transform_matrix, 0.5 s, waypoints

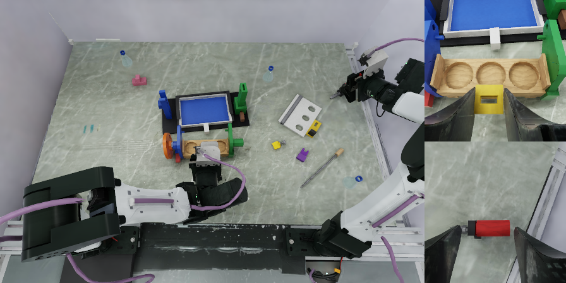R 496 -464 71, 83 26 -49, 41 -88 23, 61. L 239 22 60, 96 6 -28, 6 -100 0, 30. Camera 1 -1 720, 39 1 -92, 1 -100 0
right matrix: 0.370 0.409 0.834 0.496 0.393 -0.882 0.259 -0.464 0.842 0.232 -0.487 0.071; gripper: 0.061
left matrix: 0.276 0.063 0.959 0.239 0.014 -0.998 0.062 0.022 0.961 -0.004 -0.277 0.060; gripper: 0.030

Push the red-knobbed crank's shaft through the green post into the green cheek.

right matrix: 0.366 0.417 0.832 0.507 0.404 -0.876 0.262 -0.463 0.838 0.240 -0.489 0.062; gripper: 0.062
left matrix: 0.276 0.063 0.959 0.239 0.014 -0.998 0.061 0.022 0.961 -0.003 -0.277 0.060; gripper: 0.000
